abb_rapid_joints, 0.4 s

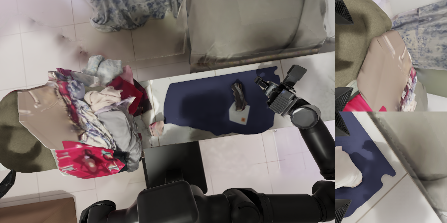R joints 86 -82 -82 -110 -136 29 -58, 416 -543 51, 38 -28 -88, -61 -79 -1, 103. L joints 40 54 98 -118 24 64 -95, 263 546 310, 72 -40 -57, -49 -87 -1, 103. Camera 308 -55 990, 5 1 -100, -16 -99 -2
T_ROB_R: MoveAbsJ [86.1,-82.0,-81.8,-109.7,-136.4,28.8,-57.6], vmax, fine, tool0;
T_ROB_R: g_MoveTo 102.7;
T_ROB_L: MoveAbsJ [40.0,53.8,97.5,-118.4,23.8,64.1,-94.8], vmax, fine, tool0;
T_ROB_L: g_MoveTo 103.0;

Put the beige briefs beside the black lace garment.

T_ROB_R: MoveAbsJ [88.0,-82.9,-79.1,-109.5,-134.4,24.6,-55.4], vmax, fine, tool0;
T_ROB_R: g_MoveTo 103.0;
